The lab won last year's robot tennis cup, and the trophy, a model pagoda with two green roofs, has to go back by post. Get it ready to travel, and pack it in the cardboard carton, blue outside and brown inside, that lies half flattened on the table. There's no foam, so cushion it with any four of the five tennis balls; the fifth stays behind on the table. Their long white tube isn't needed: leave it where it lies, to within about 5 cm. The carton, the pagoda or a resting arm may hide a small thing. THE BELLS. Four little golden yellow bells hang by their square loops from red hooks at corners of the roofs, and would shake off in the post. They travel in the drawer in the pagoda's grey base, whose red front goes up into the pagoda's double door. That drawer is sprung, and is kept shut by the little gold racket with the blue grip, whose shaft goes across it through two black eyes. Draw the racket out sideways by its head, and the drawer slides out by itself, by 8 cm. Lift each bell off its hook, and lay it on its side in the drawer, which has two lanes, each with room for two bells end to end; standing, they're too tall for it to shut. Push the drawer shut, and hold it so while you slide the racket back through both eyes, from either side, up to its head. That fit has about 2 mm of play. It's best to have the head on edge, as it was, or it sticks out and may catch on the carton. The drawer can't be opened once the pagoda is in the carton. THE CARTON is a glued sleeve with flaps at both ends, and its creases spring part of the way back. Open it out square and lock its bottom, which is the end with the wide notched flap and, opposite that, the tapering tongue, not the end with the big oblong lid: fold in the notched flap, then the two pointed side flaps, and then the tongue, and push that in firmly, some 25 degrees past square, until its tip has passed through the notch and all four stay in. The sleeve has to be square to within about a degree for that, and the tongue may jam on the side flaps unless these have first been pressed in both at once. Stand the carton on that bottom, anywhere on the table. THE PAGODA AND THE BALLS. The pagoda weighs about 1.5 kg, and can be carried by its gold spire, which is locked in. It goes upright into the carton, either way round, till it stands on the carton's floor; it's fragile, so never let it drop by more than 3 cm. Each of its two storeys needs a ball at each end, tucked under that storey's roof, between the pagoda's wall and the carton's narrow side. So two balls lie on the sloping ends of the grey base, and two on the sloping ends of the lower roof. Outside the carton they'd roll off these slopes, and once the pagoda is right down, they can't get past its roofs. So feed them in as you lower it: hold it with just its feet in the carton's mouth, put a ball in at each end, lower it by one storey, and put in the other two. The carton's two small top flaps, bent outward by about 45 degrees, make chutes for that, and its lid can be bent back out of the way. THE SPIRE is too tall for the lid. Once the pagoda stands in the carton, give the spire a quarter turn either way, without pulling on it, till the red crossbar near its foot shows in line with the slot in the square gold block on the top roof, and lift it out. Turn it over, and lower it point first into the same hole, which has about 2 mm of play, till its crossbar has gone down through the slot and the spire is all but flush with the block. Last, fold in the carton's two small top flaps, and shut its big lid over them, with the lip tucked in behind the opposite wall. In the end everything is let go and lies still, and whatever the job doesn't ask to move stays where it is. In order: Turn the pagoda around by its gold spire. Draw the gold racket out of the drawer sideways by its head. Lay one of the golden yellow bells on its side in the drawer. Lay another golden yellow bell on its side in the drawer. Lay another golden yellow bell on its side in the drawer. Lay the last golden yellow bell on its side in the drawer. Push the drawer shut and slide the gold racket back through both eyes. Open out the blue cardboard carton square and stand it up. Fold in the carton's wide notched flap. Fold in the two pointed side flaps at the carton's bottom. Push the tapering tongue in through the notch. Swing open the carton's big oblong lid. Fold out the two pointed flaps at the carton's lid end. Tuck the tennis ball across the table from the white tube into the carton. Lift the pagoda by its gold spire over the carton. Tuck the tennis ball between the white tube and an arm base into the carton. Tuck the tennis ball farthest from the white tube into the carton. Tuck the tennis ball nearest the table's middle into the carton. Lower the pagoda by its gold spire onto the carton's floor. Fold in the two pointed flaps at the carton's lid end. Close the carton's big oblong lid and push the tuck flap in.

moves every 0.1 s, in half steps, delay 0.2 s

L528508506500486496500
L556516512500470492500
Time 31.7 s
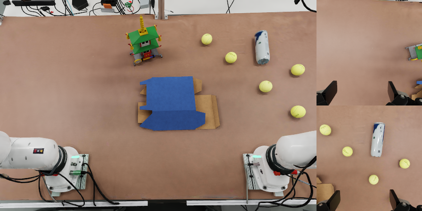C570 R645646408502600499600498500089e638597291 L379643414504599512600496504089e374597289

L556516512500472492500
L574522516502468488493
L582524520502462486493
L566518516502468488494
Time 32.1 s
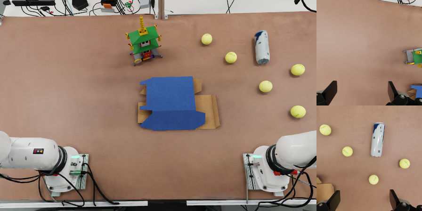C570 R645646408502600499600498500089e638597291 L384644414504599512599494515089e374597289

L574520516500466486500
L582520518500462484500
L566514516500468486500
L576518518498466484493
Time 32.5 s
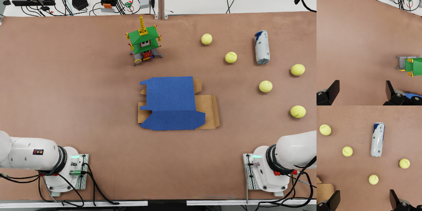C570 R645646408502600499600498500089e638597291 L393647416506599513594490532083e376597290

L584520520498460482493
L568516518498468486494
L576518518498466486500
L582520520498462484500
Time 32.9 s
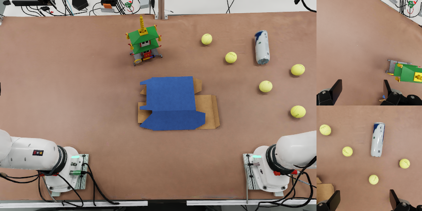C570 R645646408502600499600498500089e638597291 L403650418509599514586485548076e377598291

L594522522496454480494
L602526524494452480494
L606528524492450480491
L606526526492450480500
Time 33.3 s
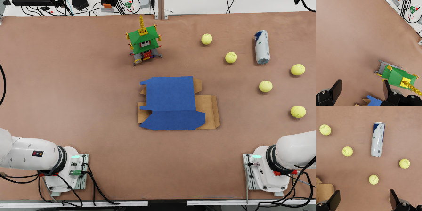C570 R645646408502600499600498500089e638597291 L414653420512598515574481564073e378599294

L606522528492450478494
L606518530492450478500
L606516530490450478494
L606516532488450480500
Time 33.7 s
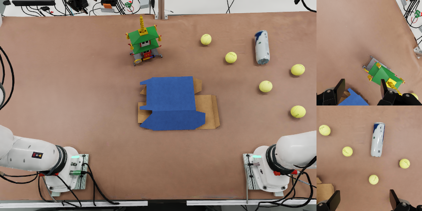C570 R645646408502600499600498500089e638597291 L428659422516598515554479582065e381600298

L608516532488450480494
L608516534488452480500
L610516536486452478494
L608516534486452478500
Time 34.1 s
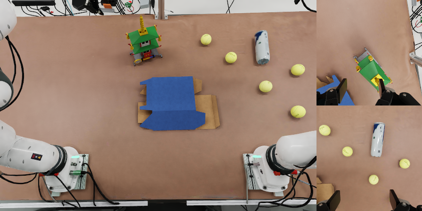C570 R645646408502600499600498500089e638597291 L441663425520597515529480593059e384603302

L608516536484450480494
L608516534484450480500
L582508530488466484500
L578506528490468484500
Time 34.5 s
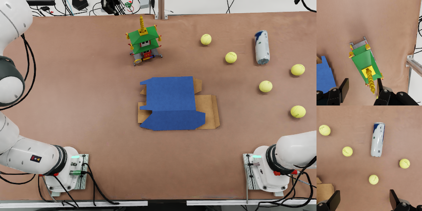C570 R645646408502600499600498500089e638597291 L455667427524596513504485599053e388606308

L570504528490470486500
L568502526490470486500
L556498522492478488500
L550500520494482488493
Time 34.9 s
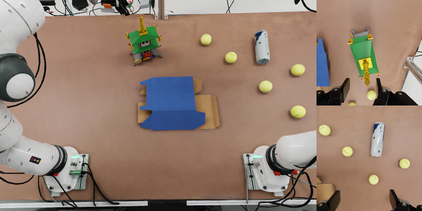C570 R645646408502600499600498500089e638597291 L464670430527596512486491599051e392610313

L546498518494482490493
L542498518494484490494
L542496516494484490500
L540496516496486492500
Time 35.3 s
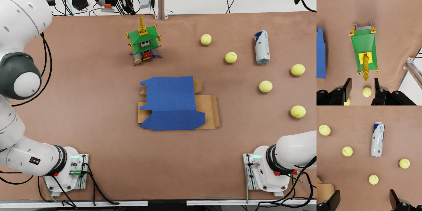C570 R645646408502600499600498500089e638597291 L470671431528595512477495597044e394613316

L536496516496488492500
L536496516496488492500
L534496516496488492500
L528496514496490494500
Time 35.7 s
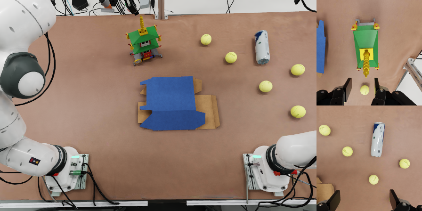C570 R645646408502600499600498500089e638597291 L473672432530595512471497596044e395614318

L524494514498494494500
L520492512498496494500
L516492510498496494500
L514490510
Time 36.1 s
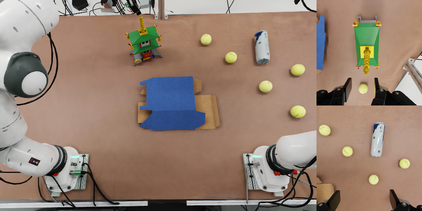C570 R645646408502600499600498500089e638597291 L475673432530595512468499595044e396616319

L514490508
L512492508
L510496504
L506500500
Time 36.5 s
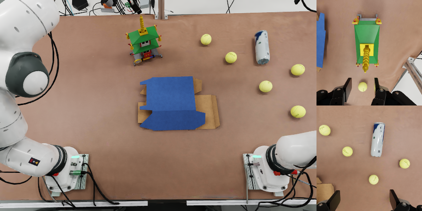C570 R645646408502600499600498500089e638597291 L476672433532594512467500594044e397616319

hold
L496500496
L494500496
L496498498
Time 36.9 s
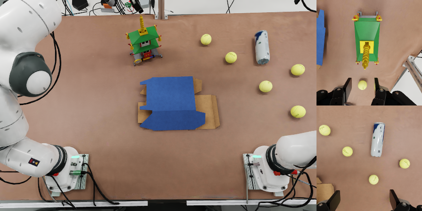C570 R645646408502600499600498500089e638597291 L478672434533594512466500594044e397617320

L496498498
L498498498
hold
hold
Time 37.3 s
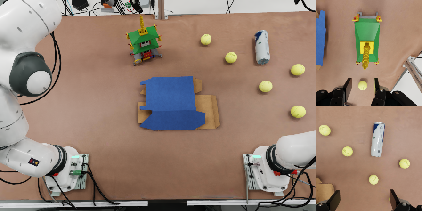C570 R645646408502600499600498500089e638597291 L477672434532594511466500594044e398617320

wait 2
L500530498
L502558498500502502500
L504586498
L504604502
L504606504
L504594502
L504568500506504500500
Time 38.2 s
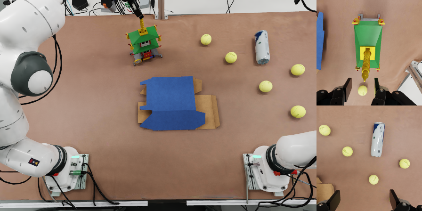C570 R645646408502600499600498500089e638597291 L477682433531595510465502594044e398618321

L502550498506504498500
L502540498506506498500
L502528498506506498500
L502520498506506498500
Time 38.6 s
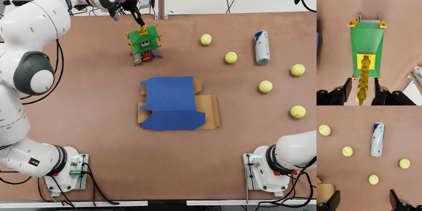C570 R645646408502600499600498500089e638597291 L478693434531595510465502594044e398619322

L502512500506506498500
L502508500506506500500
L502506500506506500460
L502506500506506500460
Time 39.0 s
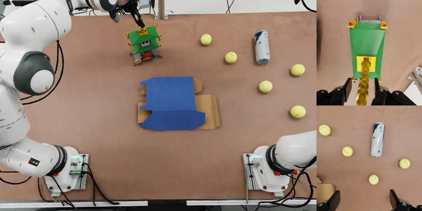C570 R645646408502600499600498500089e638597291 L478695434531595510465502594044e398619322

L500506498504504500460
L500506496502502500473
L498504496502502500481
L498504494500500500481
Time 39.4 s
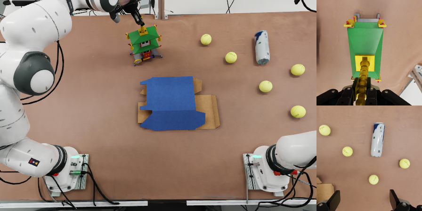C570 R645646408502600499600498500089e638597291 L478695434532594511467500594019e398619322

L498504494500500500481
L498504496
L498504496
L498504496
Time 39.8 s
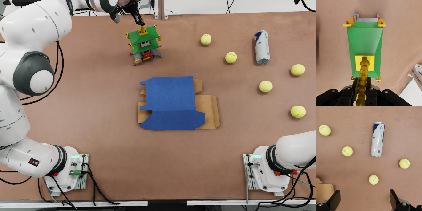C570 R645646408502600499600498500089e638597291 L478695434532594512467500594019e398619322

L498504496
L498504496
L498504496
L498504496
L498504496
L498496496
L498490496
L498482496
L498472496
L498464496
L498456496
L498456498
L500458498
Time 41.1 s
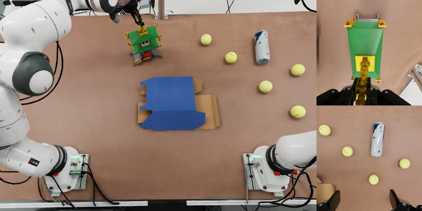C570 R645646408502600499600498500089e638597291 L478695434532594512467500594019e398619321

L500460498
L500462498
L500462498
L502462502
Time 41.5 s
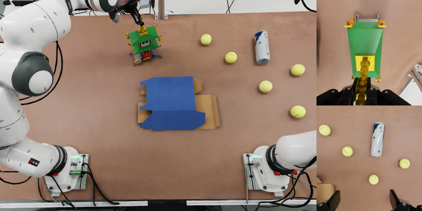C570 R645646408502600499600498500089e638597291 L478694433532594511467500594019e398618321

L504462508
L506462514506498496490
L508464518506498496490
L508466518508498496490
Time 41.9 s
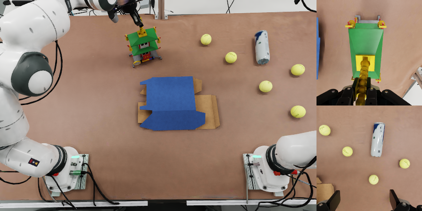C570 R645646408502600499600498500089e638597291 L477694431530595508468502595019e398618321

L508472516506498496490
L506482510
L504494506
hold
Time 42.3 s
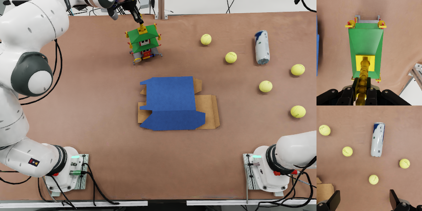C570 R645646408502600499600498500089e638597291 L477690433531594510468500595019e398618321

L502506500
L502506500
L502506500
L502506500
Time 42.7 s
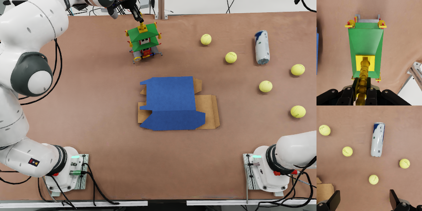C570 R645646408502600499600498500089e638597291 L478689433532594511468500595019e398618321

L502506500
L502506500
L502504502
hold
hold
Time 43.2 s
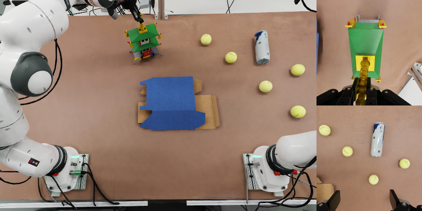C570 R645646408502600499600498500089e638597291 L478689433532594511467500595019e398618321

hold
hold
hold
hold
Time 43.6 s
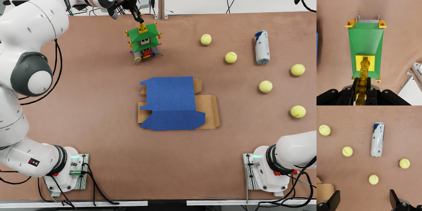C570 R645646408502600499600498500089e638597291 L478690433532594511467500594019e398618321

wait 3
L488492492500516500490
L476484484500532500490
L464478476500548500490
L454470468498556500490
L450464462496560500490
L454460458496560500490
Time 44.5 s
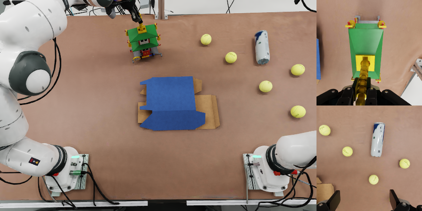C570 R645646408502600499600498500089e638597291 L476689433533594508480499598019e396618321

L458460456496560498490
L462462456496562498490
L466464456496562496490
L468466456496562496490
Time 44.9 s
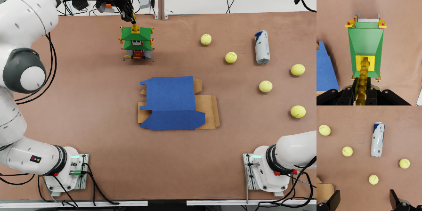C570 R645646408502600499600498500089e638597291 L468686429532595499507499600019e393617322

L470470458496562496490
L468474458496560496490
L468478460496560498490
L466480462494560498490
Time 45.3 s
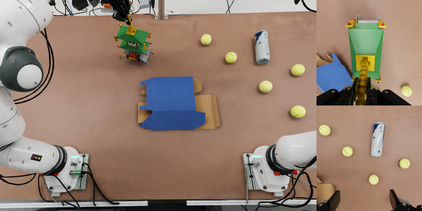C570 R645646408502600499600498500089e638597291 L463683424530595490535499594019e391617322

L466482464494562500490
L466486468496562500490
L464492472496562502490
L462496476498562502490
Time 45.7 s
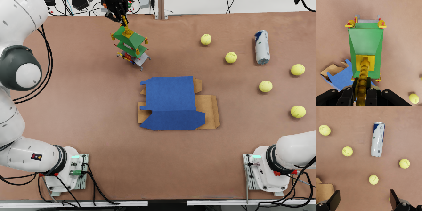C570 R645646408502600499600498500089e638597291 L459680418528594481560499580019e390617323

L462498476498562504490
L460500474496562504490
L462498472496562504490
L462498472496562504490
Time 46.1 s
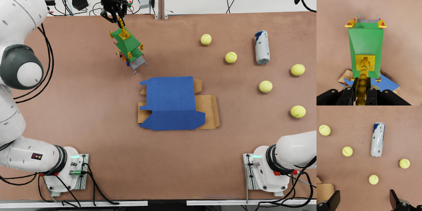C570 R645646408502600499600498500089e638597291 L456679415521594475580498560019e390619324

L462500472496562504490
L462500470496562504490
L462502470494562504490
L462502468494562504490
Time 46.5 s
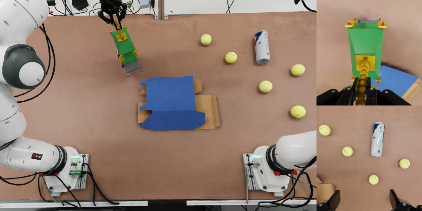C570 R645646408502600499600498500089e638597291 L452679411513595470594498535019e391620326

L462502468494562506490
L462502468494562506490
L464504466496562508490
L464506466496564508490
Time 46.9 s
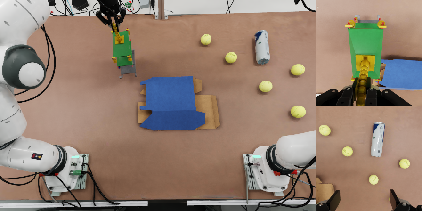C570 R645646408502600499600498500089e638597291 L449680408505595468600497508019e391620325

L464508462496564508490
L462508458494564510490
L458506454494564510490
L454504452496564512490
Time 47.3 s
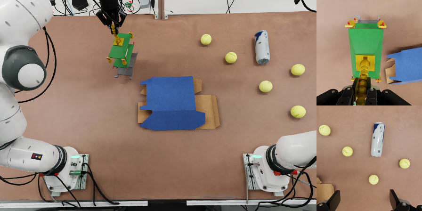C570 R645646408502600499600498500089e638597291 L448681406497595469598496479019e392620325

L452500450496564512490
L452498450498564512490
L454500454500564512490
L454502456500564512490
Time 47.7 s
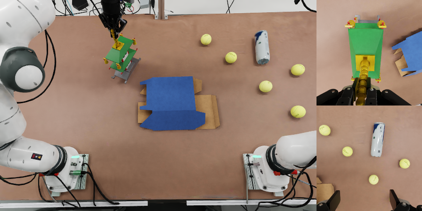C570 R645646408502600499600498500089e638597291 L447684402488595470588496453019e393618323

L454504456500564512490
L452504458500564512490
L452504458500564512490
L452504460502564512490
